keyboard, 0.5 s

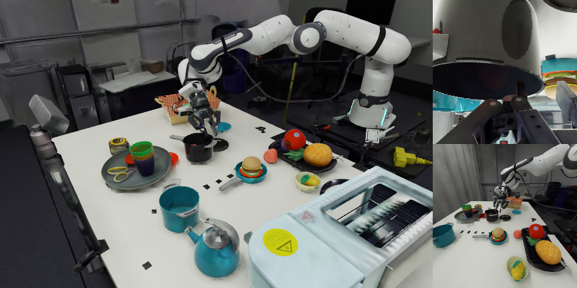R -26 528 996, 31 59 -75, 92 1 40, 35. Camera 622, 0 50 87, 100 1 0

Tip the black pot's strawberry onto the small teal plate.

> s1
